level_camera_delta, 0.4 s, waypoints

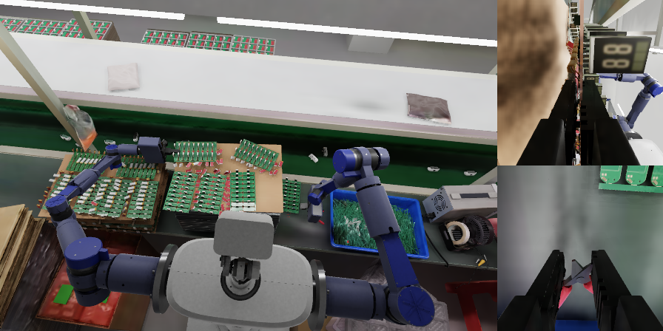R 329 1294 528, -2 100 0, 10 0 99, 15. L -289 1063 715, 100 3 -2, 3 -100 -1, 2. Camera 1367, 2 85 52, 100 -3 0

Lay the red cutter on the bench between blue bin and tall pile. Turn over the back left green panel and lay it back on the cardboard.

R500500499500500500485 L500501500500500499498
